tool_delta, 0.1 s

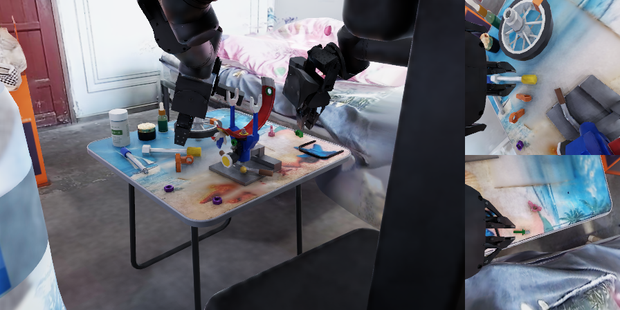R 217 414 1168, -11 96 26, 92 0 40, 17. L -138 409 1045, -26 96 4, -5 2 -100, 27. Camera 461, 0 40 92, 100 0 0

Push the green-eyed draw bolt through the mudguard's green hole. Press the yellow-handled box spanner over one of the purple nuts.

R500499503500500500501 L500501504500500500499
